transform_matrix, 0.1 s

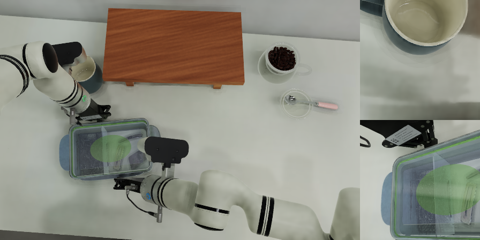R 245 126 57, 20 58 -79, 8 -81 -58, 0. L 399 184 59, 2 -13 -99, 9 -99 14, 0. Camera 149 2 851, 30 -2 -95, -1 -100 2
right matrix: 0.976 0.077 0.204 0.245 -0.057 -0.814 0.579 0.126 0.210 -0.576 -0.790 0.057; gripper: 0.000
left matrix: 0.996 0.093 0.017 0.399 0.095 -0.986 -0.135 0.184 0.004 0.136 -0.991 0.059; gripper: 0.000

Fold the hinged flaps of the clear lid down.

right matrix: 0.975 0.080 0.206 0.247 -0.055 -0.816 0.576 0.124 0.214 -0.573 -0.791 0.055
left matrix: 0.996 0.091 0.015 0.397 0.092 -0.986 -0.139 0.182 0.002 0.140 -0.990 0.058
